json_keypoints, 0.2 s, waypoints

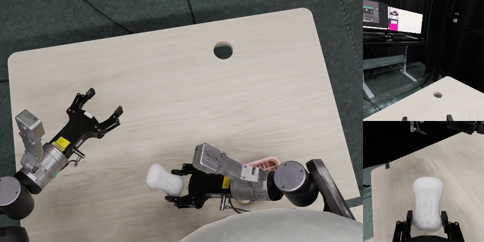R 256 36 135, 19 83 -52, 92 -34 -21, 51. L 440 162 183, 68 -70 -20, -68 -71 18, 69. Camera 147 42 1092, 25 -4 -97, -15 -99 0
{"right": {"points": [233.2, -64.0, 196.9, 223.2, 47.9, 142.1, 287.9, 24.1, 127.0]}, "left": {"points": [357.7, 246.4, 207.0, 409.0, 130.1, 191.2, 470.0, 193.6, 175.6]}}

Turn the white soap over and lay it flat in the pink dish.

{"right": {"points": [255.6, -104.2, 186.6, 252.6, 15.9, 172.1, 282.1, 12.2, 167.0]}, "left": {"points": [310.3, 221.5, 198.4, 321.2, 94.5, 210.2, 401.4, 131.6, 196.5]}}
